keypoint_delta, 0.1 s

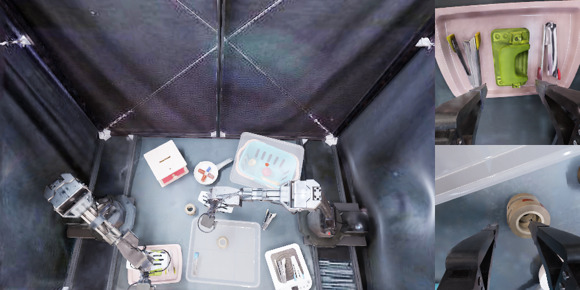R 8 1202 279, -1 100 0, -93 -1 37, 35. L -248 1181 54, 0 100 1, -100 0 -5, 61. Camera 1250, 1 90 44, 100 -1 0

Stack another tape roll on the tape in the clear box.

R503505499507500498499501502 L500500500496500500505500500
